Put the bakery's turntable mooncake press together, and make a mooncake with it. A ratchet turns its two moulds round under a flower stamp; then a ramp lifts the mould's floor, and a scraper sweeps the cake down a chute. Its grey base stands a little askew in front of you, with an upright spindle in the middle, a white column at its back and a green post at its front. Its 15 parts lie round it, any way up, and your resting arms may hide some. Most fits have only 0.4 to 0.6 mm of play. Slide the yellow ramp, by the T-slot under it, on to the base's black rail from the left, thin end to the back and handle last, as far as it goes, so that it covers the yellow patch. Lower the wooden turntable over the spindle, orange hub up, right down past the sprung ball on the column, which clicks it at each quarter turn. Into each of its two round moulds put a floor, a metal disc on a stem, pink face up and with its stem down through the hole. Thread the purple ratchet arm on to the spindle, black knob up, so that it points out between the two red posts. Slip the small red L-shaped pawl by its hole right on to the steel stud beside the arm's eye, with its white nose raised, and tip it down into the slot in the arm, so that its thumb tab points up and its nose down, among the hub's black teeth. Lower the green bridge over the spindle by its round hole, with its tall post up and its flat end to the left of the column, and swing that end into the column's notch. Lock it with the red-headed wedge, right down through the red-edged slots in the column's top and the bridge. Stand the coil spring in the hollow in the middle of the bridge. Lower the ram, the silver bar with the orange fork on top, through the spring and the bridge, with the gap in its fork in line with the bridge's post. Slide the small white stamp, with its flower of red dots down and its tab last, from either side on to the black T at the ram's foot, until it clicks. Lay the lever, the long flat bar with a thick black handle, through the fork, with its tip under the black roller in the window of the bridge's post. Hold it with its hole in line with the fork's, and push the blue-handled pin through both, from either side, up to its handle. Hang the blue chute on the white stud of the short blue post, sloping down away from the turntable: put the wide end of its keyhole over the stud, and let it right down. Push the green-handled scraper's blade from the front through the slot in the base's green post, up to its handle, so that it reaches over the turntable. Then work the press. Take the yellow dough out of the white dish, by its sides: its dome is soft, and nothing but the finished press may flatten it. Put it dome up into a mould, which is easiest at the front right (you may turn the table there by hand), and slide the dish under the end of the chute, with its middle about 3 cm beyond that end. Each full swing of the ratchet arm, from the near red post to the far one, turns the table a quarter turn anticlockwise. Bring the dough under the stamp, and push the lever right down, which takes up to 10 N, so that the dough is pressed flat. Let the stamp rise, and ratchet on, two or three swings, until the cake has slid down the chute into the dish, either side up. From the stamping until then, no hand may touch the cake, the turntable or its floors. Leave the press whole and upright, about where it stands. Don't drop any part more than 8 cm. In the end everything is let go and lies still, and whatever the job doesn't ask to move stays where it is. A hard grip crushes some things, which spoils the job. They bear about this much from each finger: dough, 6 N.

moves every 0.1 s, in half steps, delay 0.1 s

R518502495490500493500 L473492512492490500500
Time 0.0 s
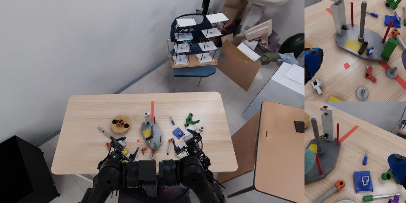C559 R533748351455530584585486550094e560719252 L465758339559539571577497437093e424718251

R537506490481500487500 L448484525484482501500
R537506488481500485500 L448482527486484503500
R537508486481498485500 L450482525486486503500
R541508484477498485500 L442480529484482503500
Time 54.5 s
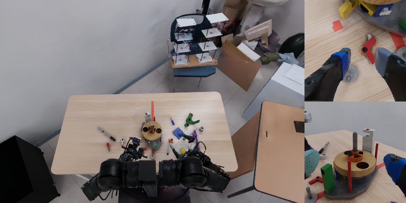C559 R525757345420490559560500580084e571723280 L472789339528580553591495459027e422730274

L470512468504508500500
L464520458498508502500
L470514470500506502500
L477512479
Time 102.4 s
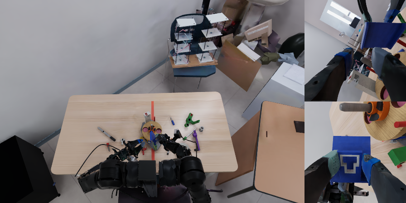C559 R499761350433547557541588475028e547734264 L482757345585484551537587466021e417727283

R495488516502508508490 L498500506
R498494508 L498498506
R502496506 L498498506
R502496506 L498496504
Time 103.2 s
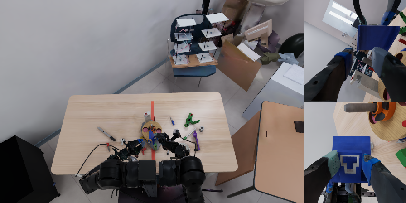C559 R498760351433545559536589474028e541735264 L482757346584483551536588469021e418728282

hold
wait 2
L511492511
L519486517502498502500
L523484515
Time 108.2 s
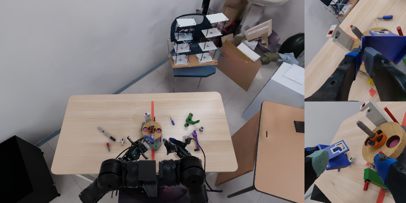C559 R514756346431518570559570540060e546729255 L483758348548537580562550440002e422728267

R520504501533492486505e598476532 L492496498472480498499
R515514491529484480506 L490494497470480496499e533518492
R516514493529486482505 L488494499470480496499e536520496
R518508497531490484506 L486494501472478498498
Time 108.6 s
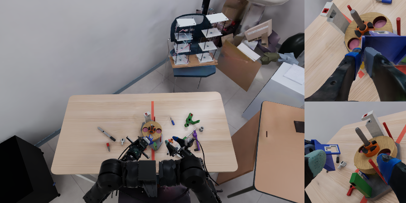C559 R517755346430506571563553557068e558726260 L481759346536555575572535440002e427731266

R518508499531490484505 L486498499472478498498
R518506501533490486506e526500538 L488504501472478496498
R518506501533490486500 L490514501472480496498
R520508501533492484510 L494528504472480498498
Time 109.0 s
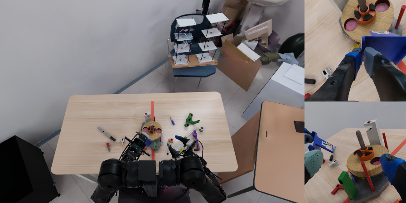C559 R520756345425497566562531572075e563726266 L478761344526571566581521446002e435735267

R520506503533492484508 L494542504472478498498
R518506503533492486505e519498545 L496554504470478498498
R520504505533494486500e519496549 L496560502468478500498
R512504505519494489500 L498560502468478500498
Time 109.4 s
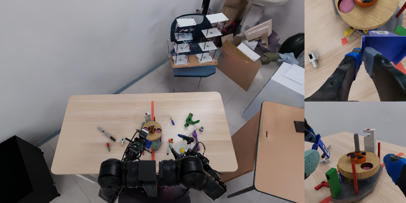C559 R524757344422489561561507579083e565727273 L478769343518583552588510454002e442739271

R506500506506498496500 L500558502470478498498
L498536502482486499498
L496530502484488499498
Re512492509 L498532502482488499498e496504528
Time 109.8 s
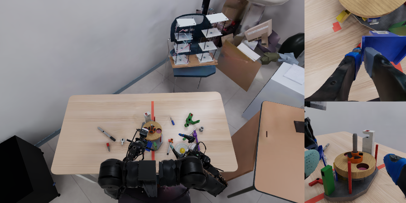C559 R525757345420488559560501580084e567726276 L478778342513591538593502464002e448741276

Re514490509 L498532502484488499498e492502532
L496526502488492501498
R504498502 L498518498492496502498
L500512504496498502498
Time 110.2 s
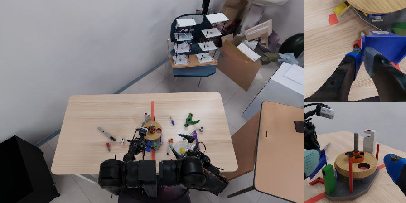C559 R524757345420489559559501581084e568726277 L478783342511595530596498471002e448741280

L504512506496498500498e489500519
L504514508e485498523
L498514508498498502498
Re510492509 L498514508
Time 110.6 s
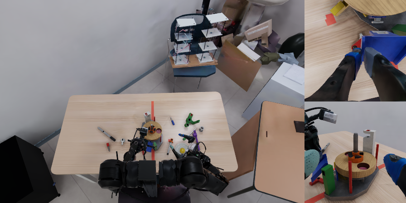C559 R525757345420488559559501580084e568725278 L479785342511595528596496473002e447741283

Re512492509 L500512506498498502498
L500506504
Le491498510
Le490498507
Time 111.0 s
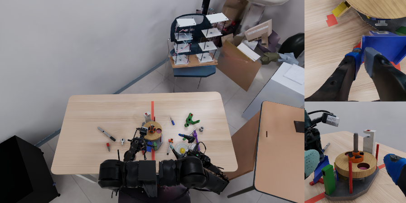C559 R524757345420488559559501581084e569725279 L479787343511596527596497474002e447741284

hold
hold
hold
hold
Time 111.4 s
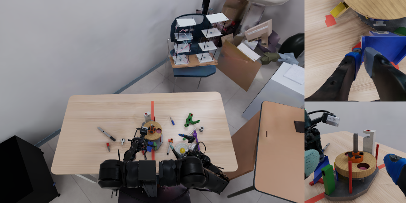C559 R525757345420488559559501580084e569724279 L479787343511596527596497474002e446741285

hold
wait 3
L502502502
L504502506500504502498
L504500506
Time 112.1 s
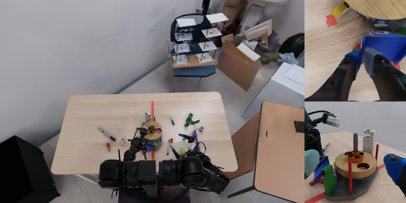C559 R525757345420488559559501580084e569724279 L478787344510596527596498474002e446741285

hold
hold
hold
hold
L504500504500500498498
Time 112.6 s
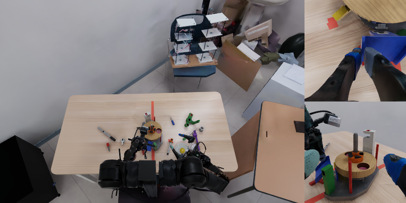C559 R525757345420488559559501580084e569724279 L478787345509596527596498473002e446741286

L503500510498498498498
L503498510
L503498514
L503500514e489496519
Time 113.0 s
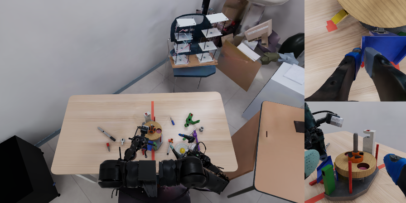C559 R525757345420488559559501580084e569724279 L479787346510596526596498473002e446741288

L503498512e485496519
L502498506
hold
hold
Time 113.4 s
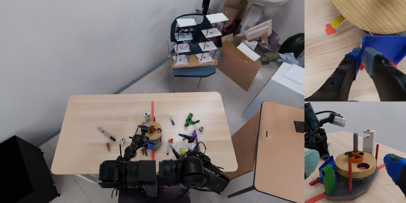C559 R525757345420488559559501580084e569724279 L480787347510596525596497473002e445741291

hold
L496500504
L494498504
L494498504
L496500502
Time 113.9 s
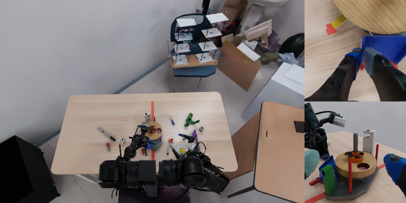C559 R525757345420488559559501580084e569724279 L480787347510596525596497473002e445741291

L496502502498498492498
L494504504497498484498e476494501
L490506505497498482498e472494500
L488506505497500484498
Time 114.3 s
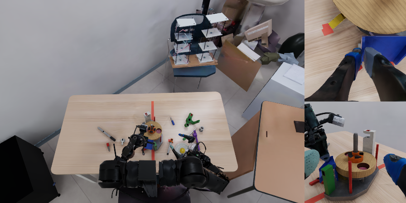C559 R525757345420488559559501580084e569724279 L480788347518595524596488474002e442740291

L490506505495500484498
L490506505495498484498
L492504504499498490498
L494500504
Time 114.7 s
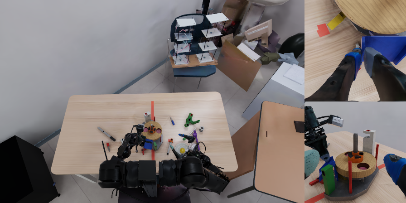C559 R525757345420488559559501580084e569724279 L479789347529594520593476474002e440740290

L496500504
L496500502
L496500502
L496500502
hold
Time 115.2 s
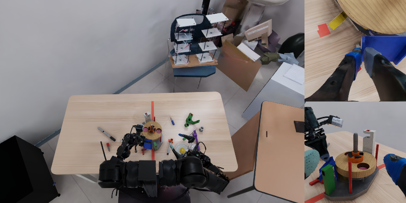C559 R525757345420488559559501580084e569724279 L479789347530593520593476474002e440740290

hold
L500502500
L500504500
hold
L500504502
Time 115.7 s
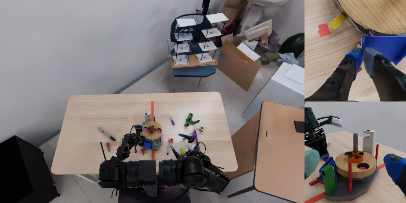C559 R525757345420488559559501580084e569724279 L479789347530593520593475474002e439740290

L500504500
L500500500
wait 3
L502500498
L504498498
L506498496
L506498496
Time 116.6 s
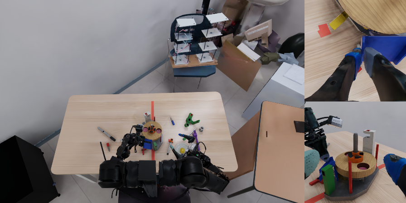C559 R525757345420488559559501580084e569724279 L479789347530593521593476474002e440740290

L508500496
L510500495
L510500495
L510500497
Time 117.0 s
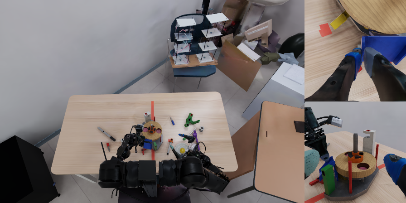C559 R525757345420488559559501580084e569724279 L479789347529593521594477474002e440740289

L510498497
L510500497
L510500497
L510500497
L510498497
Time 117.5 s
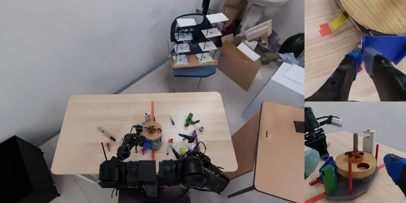C559 R525757345420488559559501580084e569724279 L479789347529593521594477475002e440740289

L510498497
L510500495500502502499
L510500493502502504499
L512498493503502512499
L512496495505502520499
L512496493505502520499
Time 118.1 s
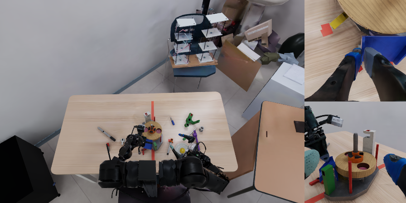C559 R525757345420488559559501580084e569724279 L479789347521595524595485474002e441740290

L508498494503502518499
L506500494501502512499
L504504496500500506499
L502508496e491498510
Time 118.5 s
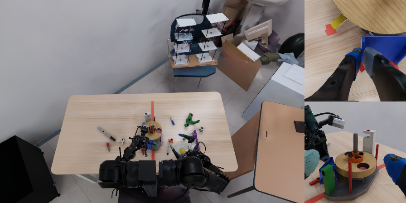C559 R525757345420488559559501580084e569724279 L480789347510596527596497473002e443740291

L502508496e489496509
L502508498
L500510498
L500506498
